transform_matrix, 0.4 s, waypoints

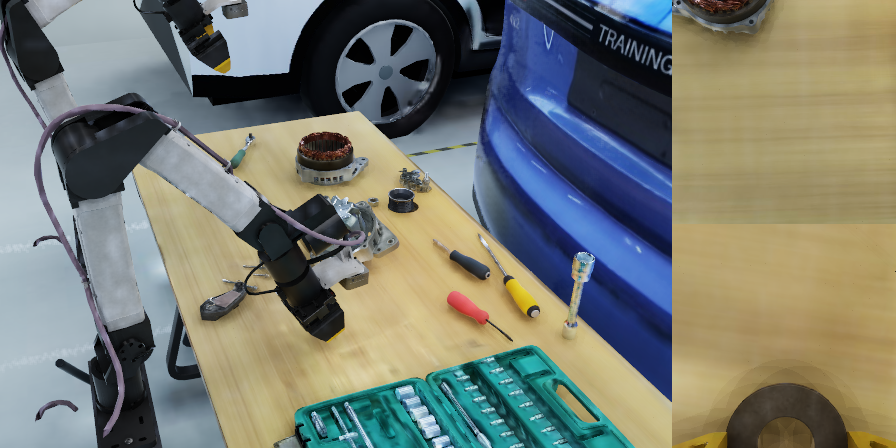R 319 -183 26, 41 7 -91, 18 -98 0, 35. L 270 272 321, 49 0 -87, 0 -100 0, 94. Camera 27 -1041 759, 29 80 -52, 94 -34 0
right matrix: 0.894 0.179 0.411 0.319 0.165 -0.984 0.071 -0.183 0.417 0.004 -0.909 0.026; gripper: 0.035
left matrix: 0.872 0.000 0.489 0.270 0.002 -1.000 -0.003 0.272 0.489 0.004 -0.872 0.321; gripper: 0.094

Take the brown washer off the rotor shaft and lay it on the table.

right matrix: 0.888 0.188 0.419 0.320 0.172 -0.982 0.077 -0.182 0.426 0.004 -0.905 0.021; gripper: 0.016
